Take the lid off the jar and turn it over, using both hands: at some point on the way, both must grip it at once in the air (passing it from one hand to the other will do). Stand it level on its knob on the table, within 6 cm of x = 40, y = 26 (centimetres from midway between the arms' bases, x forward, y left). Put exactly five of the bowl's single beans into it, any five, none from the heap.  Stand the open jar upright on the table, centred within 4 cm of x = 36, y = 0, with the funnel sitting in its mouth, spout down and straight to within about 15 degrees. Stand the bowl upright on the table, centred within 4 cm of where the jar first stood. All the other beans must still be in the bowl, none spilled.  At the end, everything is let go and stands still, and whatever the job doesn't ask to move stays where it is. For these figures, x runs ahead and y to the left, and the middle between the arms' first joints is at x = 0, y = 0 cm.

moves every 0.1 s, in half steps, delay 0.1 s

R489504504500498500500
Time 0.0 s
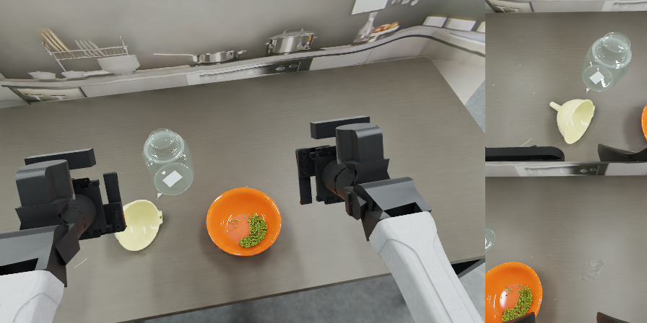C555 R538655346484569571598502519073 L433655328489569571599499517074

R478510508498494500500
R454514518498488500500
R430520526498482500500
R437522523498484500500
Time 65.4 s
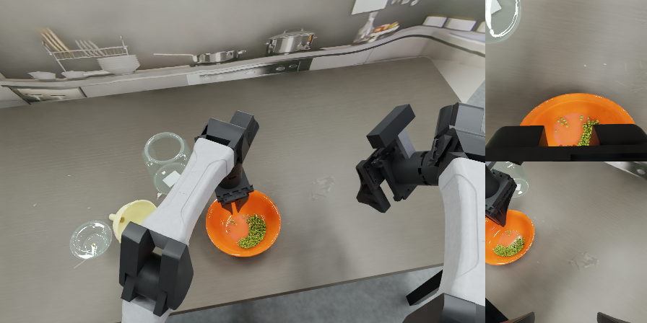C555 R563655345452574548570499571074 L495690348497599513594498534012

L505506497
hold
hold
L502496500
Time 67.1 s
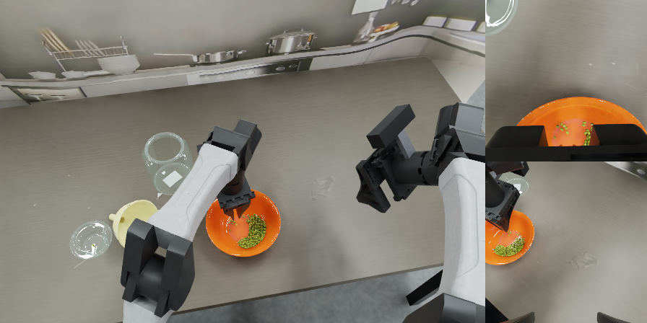C555 R563655345452574548570499571074 L495696347494599511593501537012

L502508502503478494500
L501498504505480495500
L503490505505484495500
L501488504505486495500
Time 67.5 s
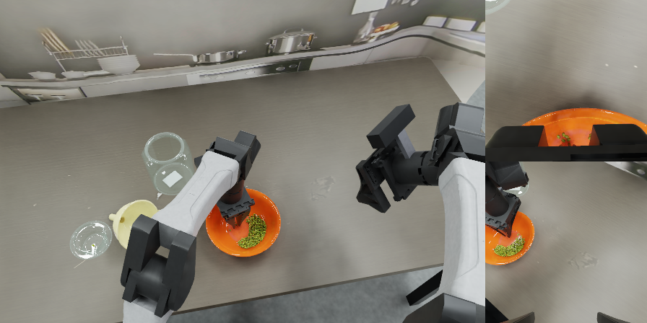C555 R563655345452574548570499571074 L495703346493599508589502546012

L501488506505488495500
L501494506505488495500
L501498504503488494500
L501500504503490494500
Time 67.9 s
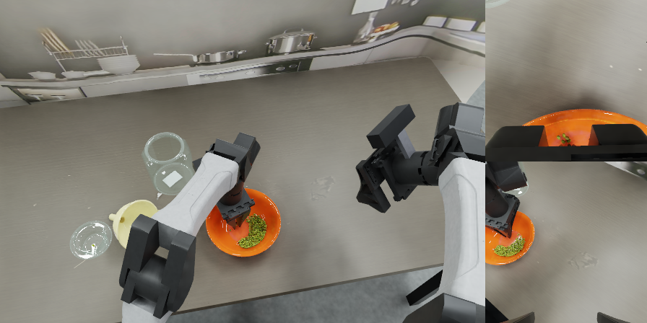C555 R563655345452574548570499571074 L496704346494599509587501550011

L499500504501492496500
L499500504501494496500
L499500504501494496500
L499500504501494496500
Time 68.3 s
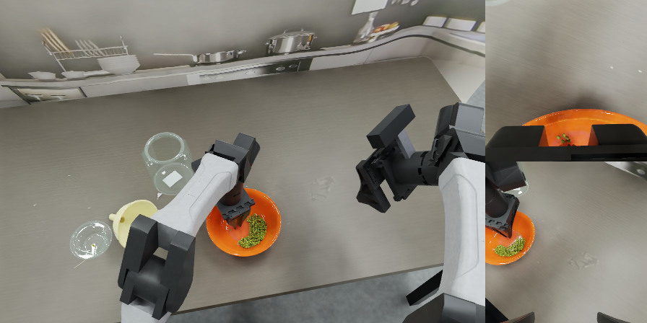C555 R563655345452574548570499571074 L496704346494599509586501551011

L497500504501496496500
hold
hold
hold
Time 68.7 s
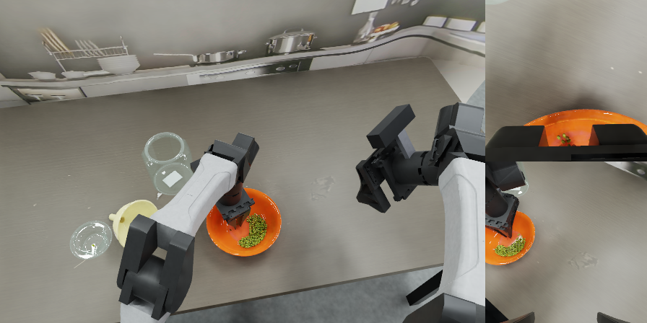C555 R563655345452574548570499571074 L496704346495599509585499553011

hold
hold
hold
L498500502500500502489
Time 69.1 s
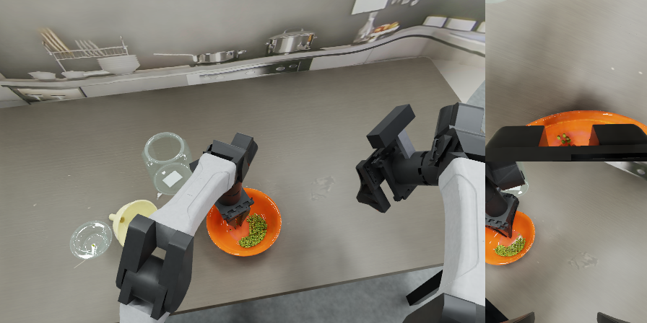C555 R563655345452574548570499571074 L496704346496599509585499553011

L498500500500500502489
hold
hold
hold
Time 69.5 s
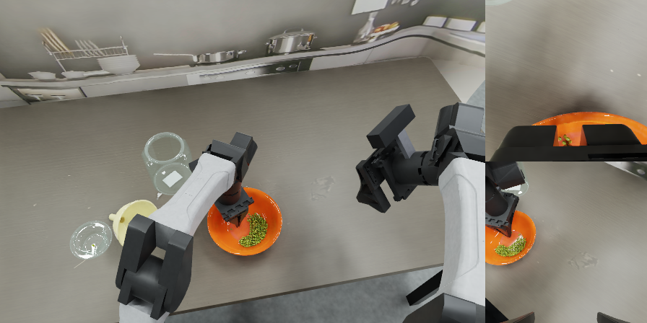C555 R563655345452574548570499571074 L496704346496599510584498554001

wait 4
L506480511506500499499
L510462524511500496499
L515432531515502495499
L516412533517502493499
L500400510513502494499
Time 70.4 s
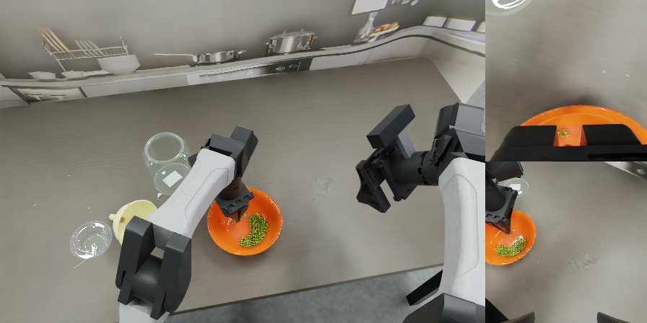C555 R563655345452574548570499571074 L496697348496599512584497554001

L487394492509500495499
L460394475507500497499
L439384477511500496499
L422394484511500496499
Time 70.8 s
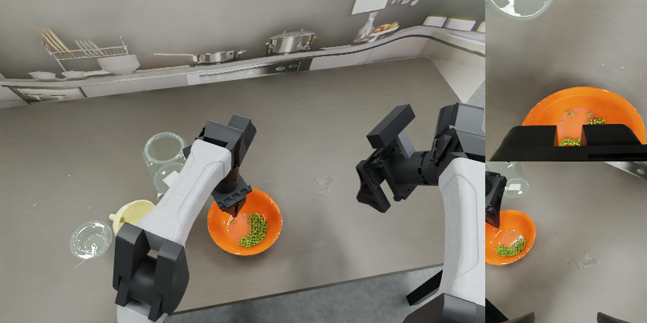C555 R563655345452574548570499571074 L493686345495599511584498554001

L412420478506502499499
L420452480
L421466478500506502499
L420464480500508500499
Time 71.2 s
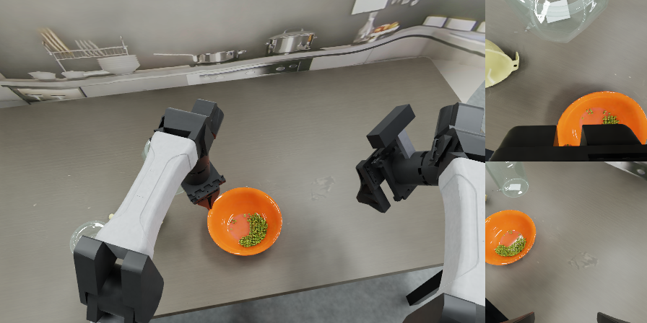C555 R563655345452574548570499571074 L480675343495599513583497556001

L418458481504508499499
L414456483506508499499
L416458483506508499499
L419462486506508499499
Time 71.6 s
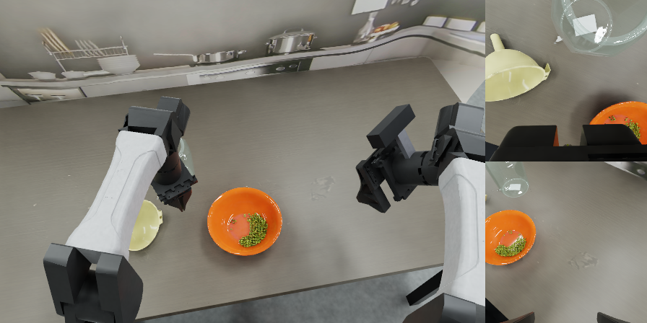C555 R563655345452574548570499571074 L465672341493599512583499556001

L419472486504508499499
L417478485504510499499
L419480486502510498499
L422488482501510496499
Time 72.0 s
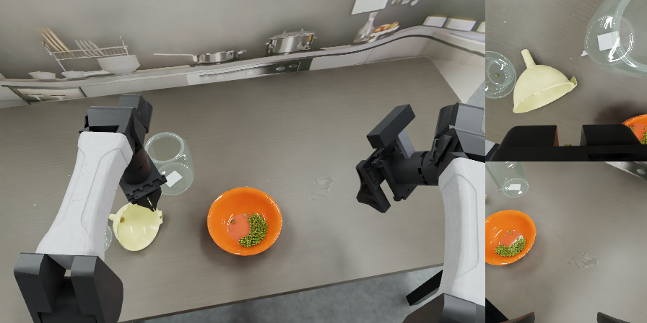C555 R563655345452574548570499571074 L451670340492599511583501556001

L425494479501510496499
L424502472497510495499
L449496481501510496499
L450502485503510496499
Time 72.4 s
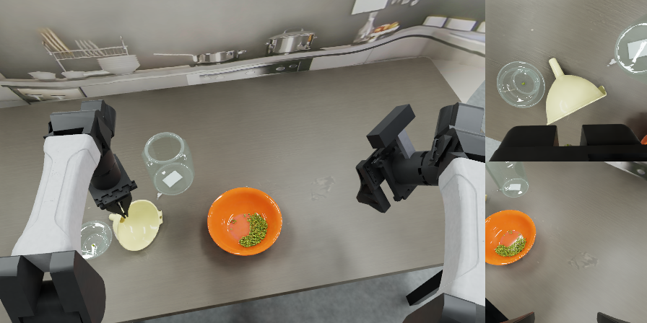C555 R563655345452574548570499571074 L436672336491599507583503556001

L448512487505512495499
L434518482505510495499
L446508482505508497499
L451512491509510497499
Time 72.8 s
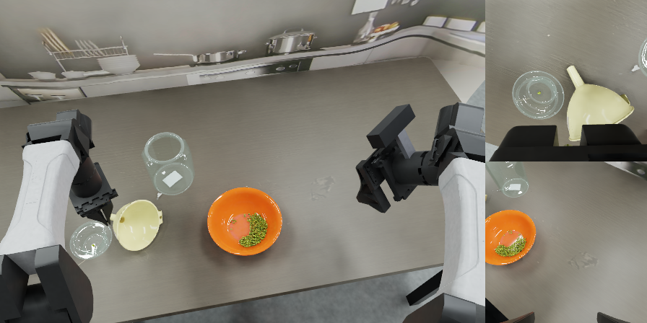C555 R563655345452574548570499571074 L426678334492600505584504555001

L453518500513510498499
L451524500513510498499
L456518494511508498499
L472516497509508497499
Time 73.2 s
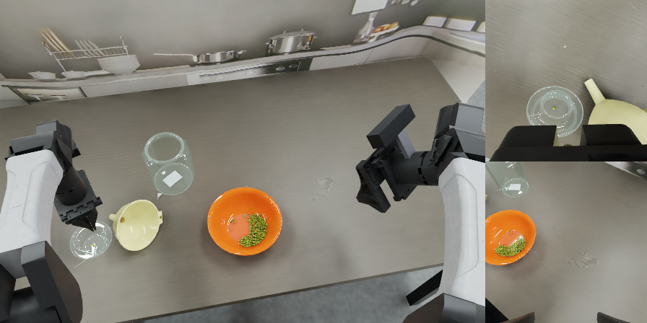C555 R563655345452574548570499571074 L417684334492599508585503553001

L484514499509508497499
L491514503509506497499
L494512501507504497499
L494504501507504497499
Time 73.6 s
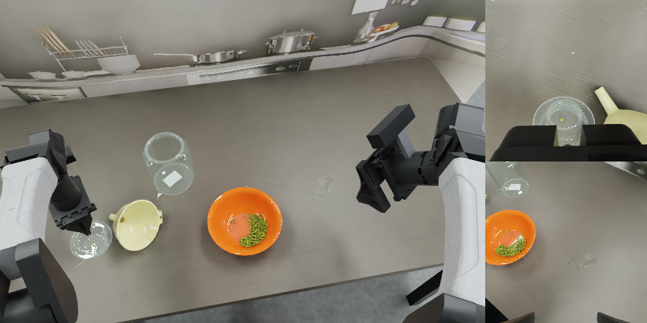C555 R563655345452574548570499571074 L414689334491599510585502552001

L496504499507504497499
L496508499507504497499
L498508498505504497499
L498506500505502495499
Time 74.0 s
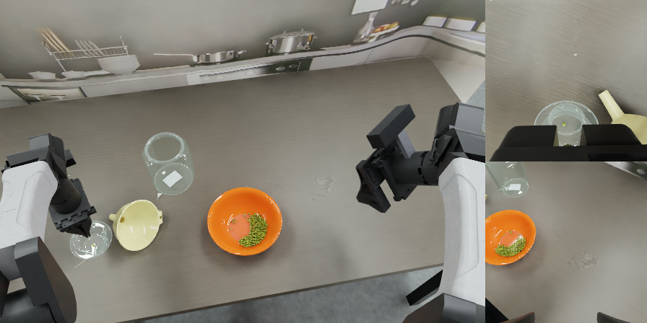C555 R563655345452574548570499571074 L412691334491599510586502551001

L498504502507502495499
L500502500505502497499
L502500498505502497499
L504496501505502497499
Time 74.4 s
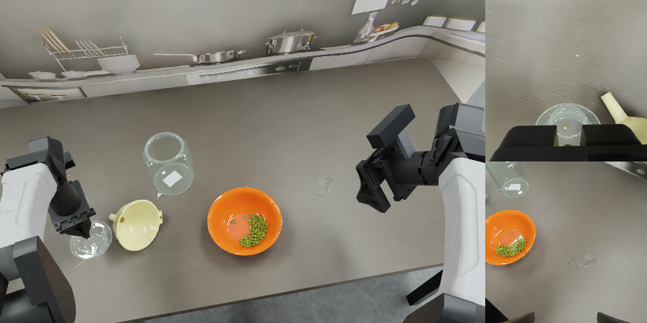C555 R563655345452574548570499571074 L412693334491599511586502552001

L504494501505504497499
L504494503505504497499
L502494502505502497499
L502494502
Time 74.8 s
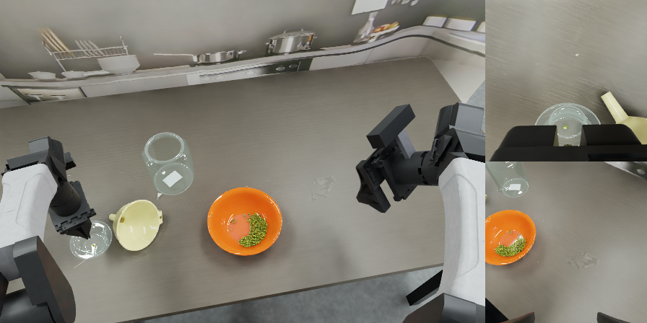C555 R563655345452574548570499571074 L412693334492599511586501551001

L500492500
L500492500
L500492500
L500492502
